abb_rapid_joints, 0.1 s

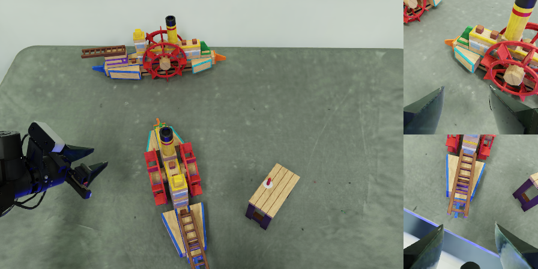R joints 99 80 60 -62 47 66, 96 -35 154, 69 19 -70, 41 -90 17, 51. L joints 2 72 42 -10 36 29, 345 213 147, 62 -57 -54, -68 -74 0, 45. Camera 5 -8 708, 58 0 -81, 1 -100 0
T_ROB_R: MoveAbsJ [98.9,80.2,59.8,-62.4,47.1,66.3], vmax, fine, tool0;
T_ROB_R: g_MoveTo 51.0;
T_ROB_L: MoveAbsJ [2.2,72.1,41.7,-10.4,36.4,28.6], vmax, fine, tool0;
T_ROB_L: g_MoveTo 45.3;

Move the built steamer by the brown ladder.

T_ROB_R: MoveAbsJ [102.0,79.2,55.0,-58.2,56.4,74.9], vmax, fine, tool0;
T_ROB_R: g_MoveTo 51.9;
T_ROB_L: g_MoveTo 46.4;
